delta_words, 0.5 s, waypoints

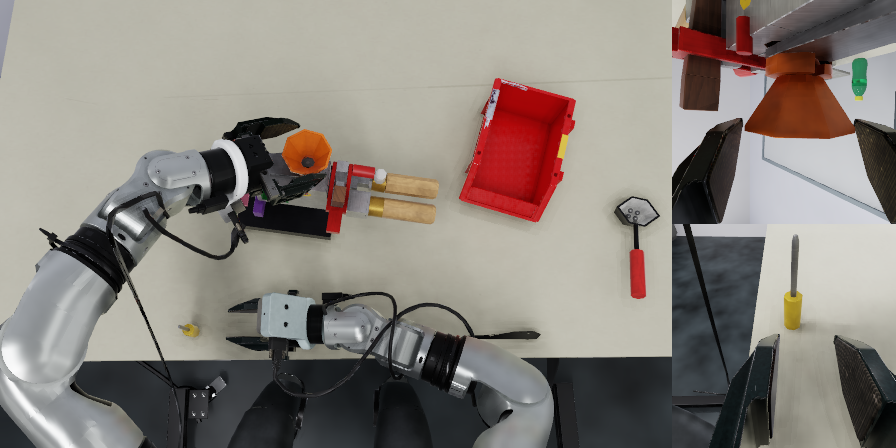R -130 776 73, -96 26 2, 2 2 100, 31. L -36 633 254, 77 49 40, -46 0 89, 65. Camera 823, 0 97 26, 100 0 0

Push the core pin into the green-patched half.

R left 24 down 3 near 5 tipaway 1 ccw 2 open 1 L right 0 tipaway 0 open 1
